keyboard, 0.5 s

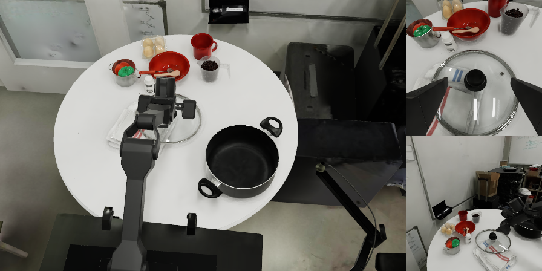R -118 1116 846, 0 72 70, 99 7 -8, 86. Camera 1266, 0 84 54, 100 0 0

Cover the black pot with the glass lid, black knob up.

> a3 f28 w1
